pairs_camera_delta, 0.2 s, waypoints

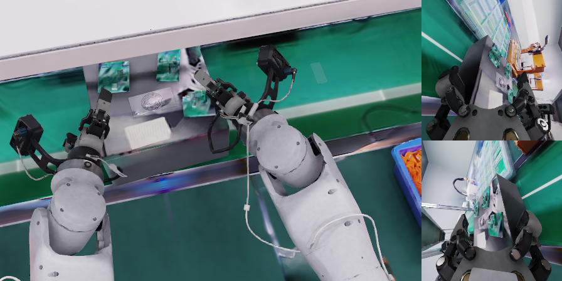R 7 -104 873, -49 -55 68, 58 38 72, 108. L -218 -48 844, -5 -68 74, 48 -66 -58, 114. Camera 900, 0 -44 -90

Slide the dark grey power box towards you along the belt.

R: position x=-30 y=+13 z=-19 rotation rx=+0.4 ry=-2.6 rz=-1.8 grip=-6 | L: position x=+35 y=-3 z=-9 rotation rx=+1.2 ry=+3.0 rz=+2.4 grip=-6
